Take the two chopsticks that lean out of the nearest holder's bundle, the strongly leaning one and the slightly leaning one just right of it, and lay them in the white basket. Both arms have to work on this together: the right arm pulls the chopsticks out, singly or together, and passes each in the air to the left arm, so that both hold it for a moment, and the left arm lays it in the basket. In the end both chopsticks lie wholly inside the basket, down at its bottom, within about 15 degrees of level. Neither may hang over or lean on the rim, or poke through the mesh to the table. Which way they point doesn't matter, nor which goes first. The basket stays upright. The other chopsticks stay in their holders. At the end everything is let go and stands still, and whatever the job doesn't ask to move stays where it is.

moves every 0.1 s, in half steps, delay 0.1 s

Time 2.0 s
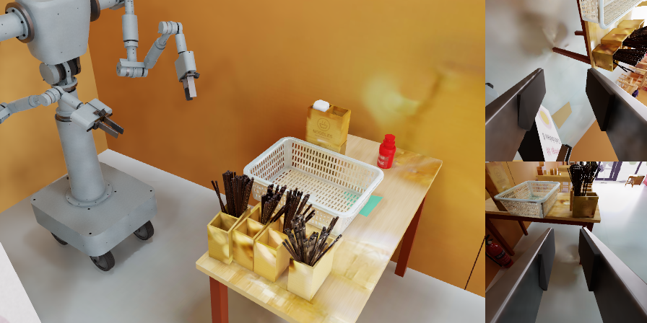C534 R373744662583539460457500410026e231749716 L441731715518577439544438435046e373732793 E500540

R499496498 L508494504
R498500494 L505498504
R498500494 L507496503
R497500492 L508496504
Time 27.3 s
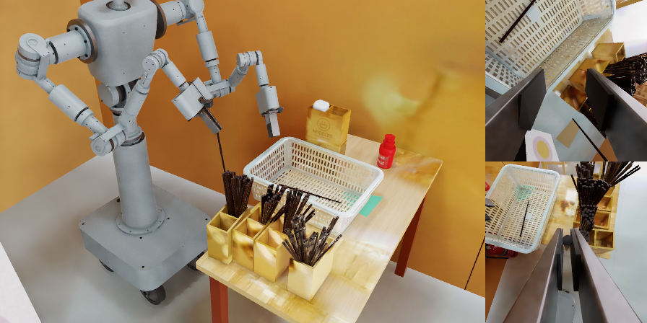C534 R478710610561577480465504406007e381723622 L527739651520580444525441424045e478734750 E500540

R551538572492488468494 L464452491487488516500
R543540565489488465493e418566510 L478468492490494510500
R542536561488486460494e410562494 L489486496495498504500e520498515
R541536557487486459494 Le530498527
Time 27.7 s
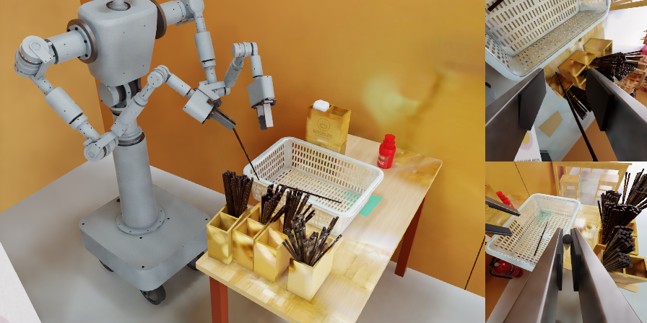C534 R490715626582555482475506403007e368736629 L520730649516577438538438432045e474734745 E500540

R537542558488488460493
R538540559488486460494
R533540550489488468494
R530532543492490471494 Le517498515
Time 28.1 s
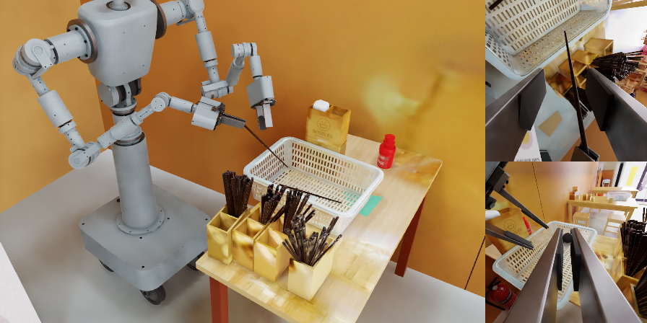C534 R501721640597521488487502401007e350746630 L520731650516577439538438432045e478734749 E500540

R521526529494494479494 Le521496516
R512520518496496488494
R506510511
R500504503
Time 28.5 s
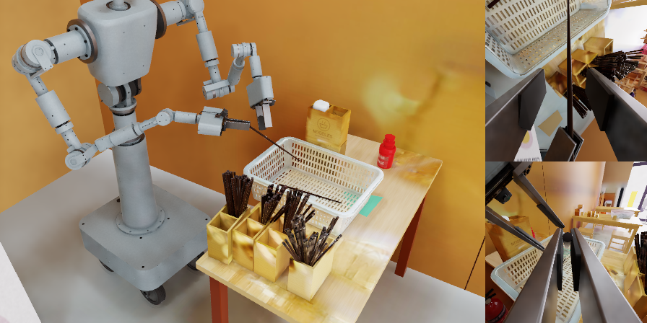C534 R504725644599509491491500400007e345748632 L520731649516577438538438432045e479734750 E500540

hold
hold
hold
hold
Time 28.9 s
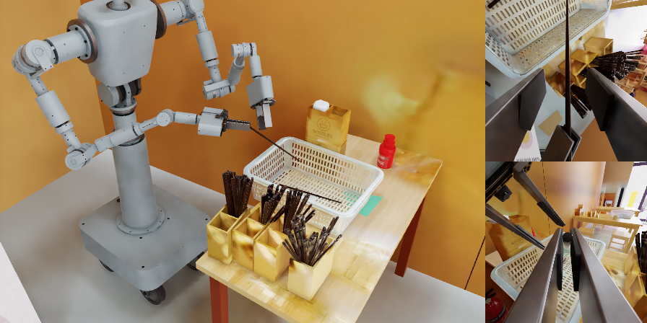C534 R504725644599509491491500400007e345748632 L520731649516577439538438432045e479734750 E500540

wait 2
L503506495500500500485
L504512489500500500485
L508524481500500500495
L510534474
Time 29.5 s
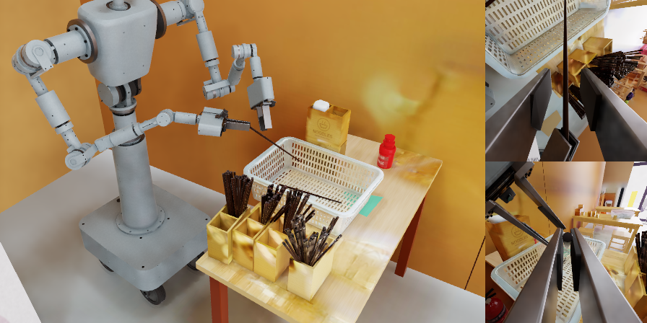C534 R504725644599509491491500400007e345748632 L521732647516577438538437432032e479734750 E500540

L510538474
L511538473e508500506
L506528479e512498508
L506518488
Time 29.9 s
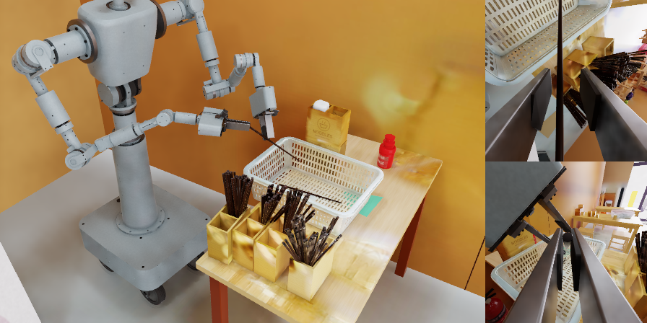C534 R504725644599509491491500400007e345748632 L523738641516576438538437432032e479734750 E500540

L503510495500500500469
L500502500500500500469
L500500500500500500486
L500500500500500500494
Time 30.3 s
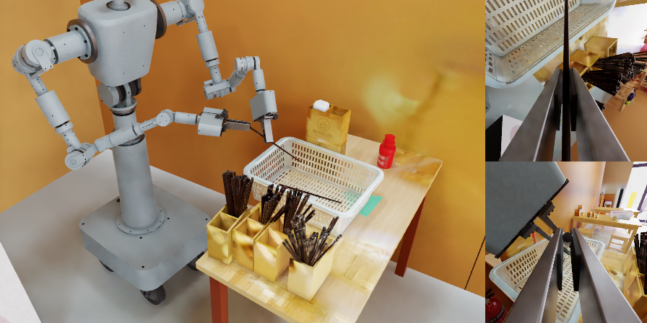C534 R504725643599509491491499400007e345748632 L523741640515577438538437432007e480734751 E500540

L500502500500500500494
L500500500500500500494
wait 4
R500500500500500500519
R500500500500500500520
R500498500500500500510
hold
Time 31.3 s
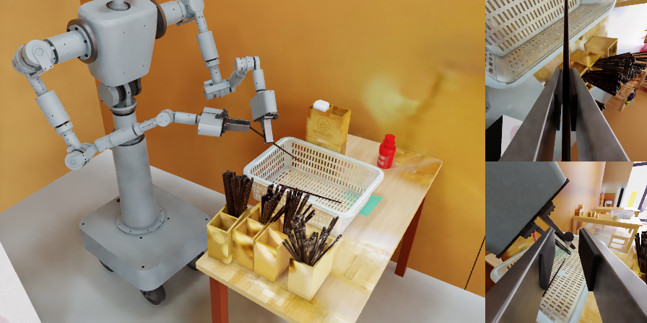C534 R504725644599509491491500400026e345748632 L523741640515577438538437432007e480734751 E500540

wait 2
R493500501 L507504499
R486498501 L512508498
R473498502 L518516500505504496494
R461498503 L525520503508508491494
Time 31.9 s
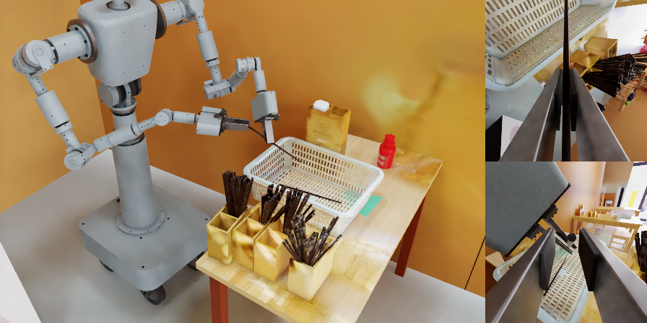C534 R501725645599509491491500400026e342749632 L525743640516577439537438431007e481733751 E500540

R448496506 L533524502513512484494
R440496505 L535528502518518478494
R446496503 L537528504521522472494
R454498504 L536528507524522470494
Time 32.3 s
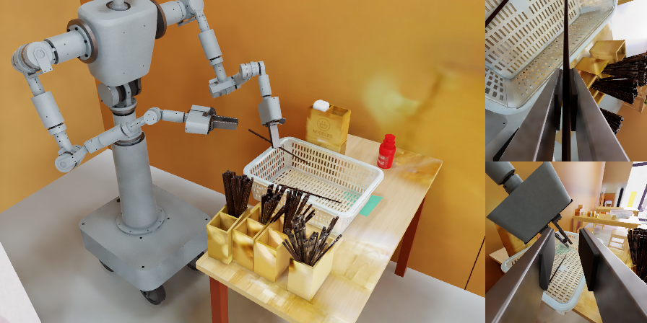C534 R489724646599509491491500400026e334751632 L532749641521582446517443420007e488730753 E500540

R468498502 L536528507524522470494
R480500501 L535528505524524470494
R490500500 L535530505524524470494
L535530505524524470494
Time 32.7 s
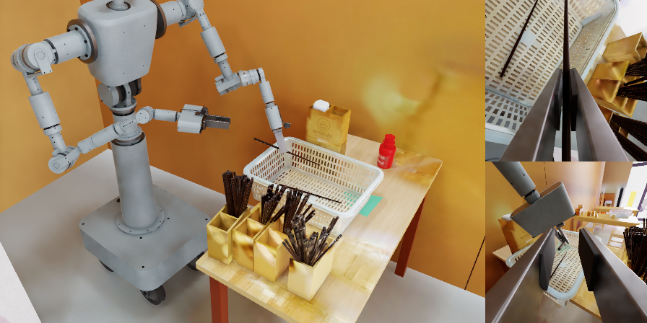C534 R484724646599509491491500400026e329752632 L540755642532585457490458410007e495725753 E500540

L533528506524524470494
L536528507524524470494
L536530507526524471494
L535532505526522471494
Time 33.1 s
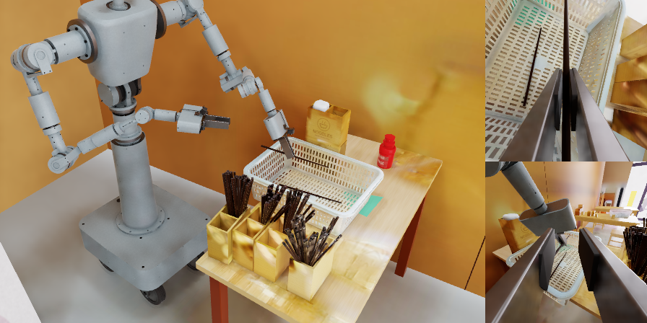C534 R484724646599509491491500400026e328752633 L548762643544583466465481408007e499721753 E500540

L531544503520518474494
L528556503516516479494
L524578504511510488494
L520594502506506495494e469528497
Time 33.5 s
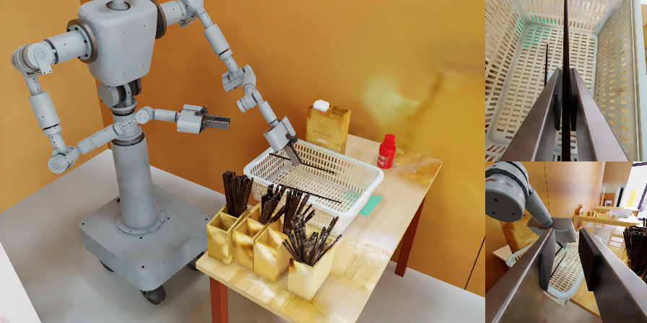C534 R484724646599509491491500400026e328752632 L554770643553579469453497412007e500720753 E500540

L517604502e462532492
L514612501
L511600501
L508590501
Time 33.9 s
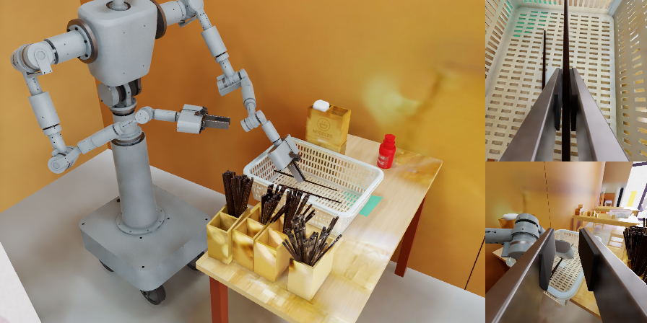C534 R484724646599509491491500400026e328752633 L559795643554579470451500413007e495724752 E500540

L505570503
L501554502
L501540502
L500530500
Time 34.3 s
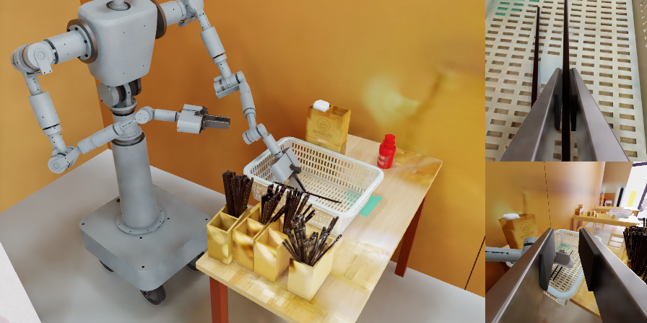C534 R484724646599509491491500400026e328752633 L560806643554579470451500413007e492725749 E500540

L501520502
L498512501
L499506498
hold
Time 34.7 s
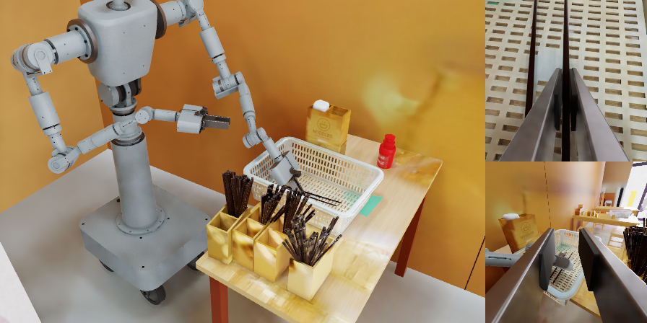C534 R484724646599509491491500400026e328752632 L560810643554579470452500413007e491725747 E500540

hold
hold
hold
L500500500500500500524
L500500500500500500524
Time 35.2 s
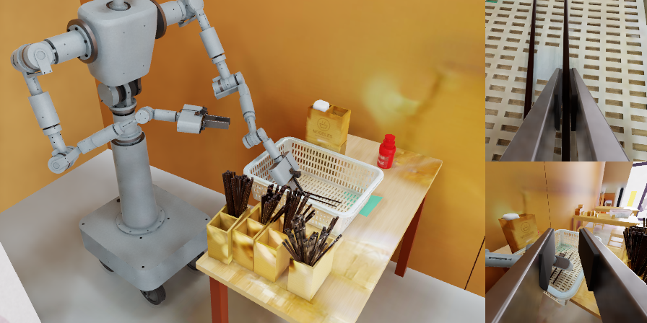C534 R484724646599509491491500400026e328752632 L560810643554579470452500413018e491725747 E500540

L500500500500500500512
hold
hold
hold
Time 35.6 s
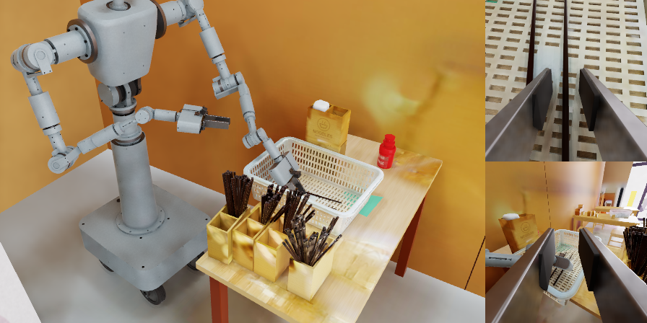C534 R484724646599509491491500400026e328752633 L560810643554579470452500413030e491725747 E500540

L498492501
L497482503
L494464505
L491448508
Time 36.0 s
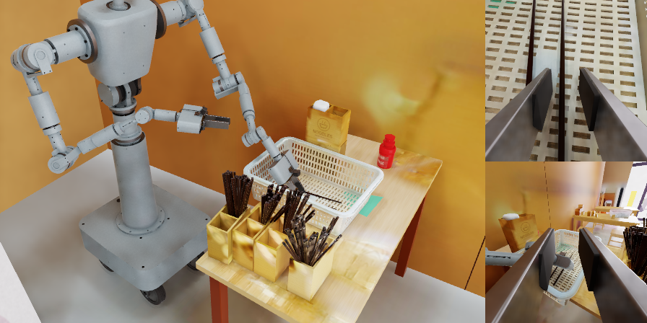C534 R484724646599509491491500400026e328752633 L559806643554579470452500412030e492725749 E500540

L485426510
L480410511
L479402515
L474394516e504506520
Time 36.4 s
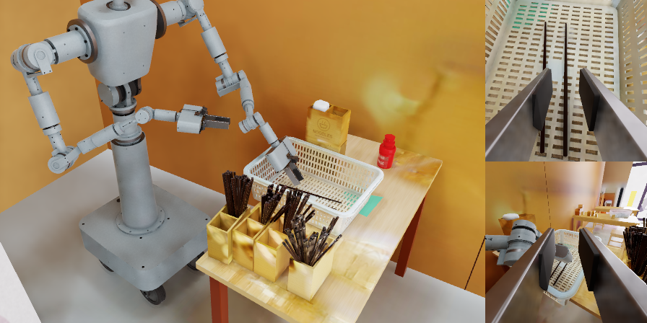C534 R484724646599509491491500400026e328752633 L556790646554579470452500412030e494726755 E500540

L474396516e500506513
L473398514
L476408512
L480420511
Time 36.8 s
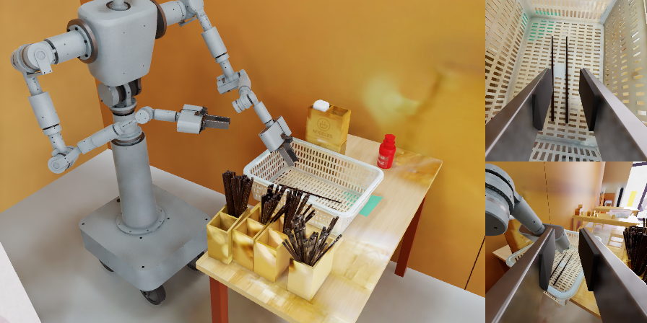C534 R484724646599509491491500400026e328752633 L548768651553579471451500413030e496726758 E500540

L487444506
L493464504
L497482503
L500496500
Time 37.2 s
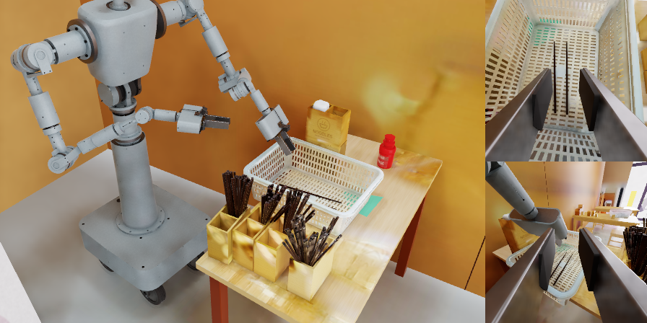C534 R484724646599509491491500400026e328752633 L546759651553579470451500413030e497725758 E500540

hold
hold
hold
hold
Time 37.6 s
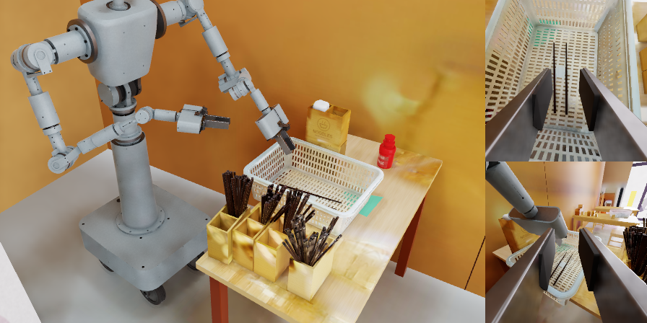C534 R484724646599509491491500400026e328752633 L546759651553579470451500413030e497725758 E500540

hold
hold
hold
hold
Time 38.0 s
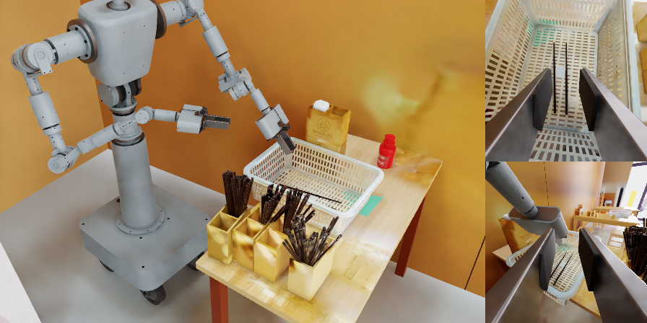C534 R484724646599509491491500400026e328752633 L546759651553579470451500413030e497725758 E500540

hold
hold
hold
hold
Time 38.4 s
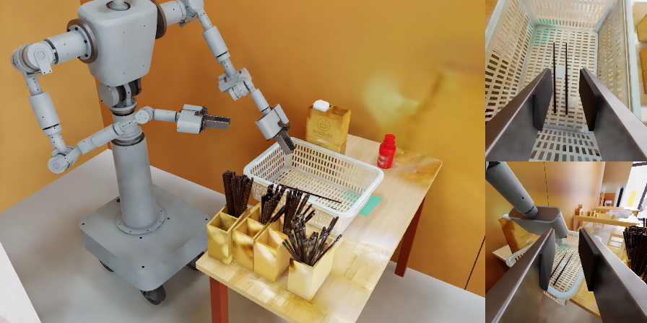C534 R484724646599509491491500400026e328752633 L546759651553579470451500413030e497725758 E500540

done
